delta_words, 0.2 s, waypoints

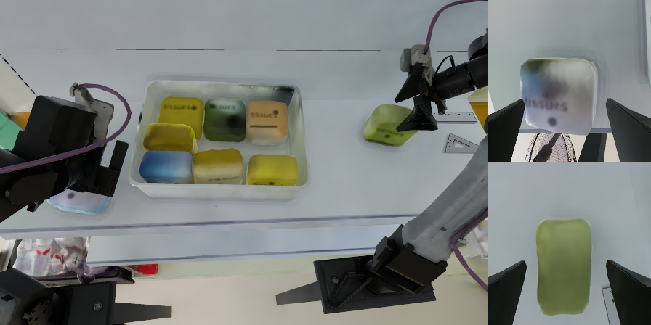R 393 514 414, -63 77 13, 20 -1 98, 85. L -284 516 245, -17 78 61, 94 31 -13, 86. Camera 618, 5 88 47, 100 -5 0

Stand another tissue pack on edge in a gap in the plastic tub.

R left 1 down 11 near 7 cw 1 open 1 L left 14 down 22 near 9 tipnear 2 ccw 1 tipleft 2 open 1
